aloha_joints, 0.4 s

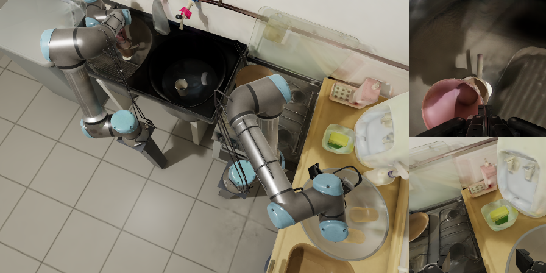R joints -45 -118 108 -42 -58 52, 107 -594 381, 74 -2 -67, -21 -95 -21, 88. L joints 118 -61 96 -131 -94 -89, 522 721 75, 12 0 -99, -89 -45 -11, 4. Camera -233 -225 1369, 27 12 -96, 41 -91 0
[2.066, -1.073, 1.674, -2.279, -1.635, -1.547, 0.05, -0.778, -2.061, 1.884, -0.739, -1.007, 0.904, 1.00]

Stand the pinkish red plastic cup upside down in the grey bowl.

[2.052, -1.420, 1.807, -2.172, -1.860, -1.652, 0.00, -0.288, -2.233, 1.786, -0.652, -1.129, 1.413, 1.00]
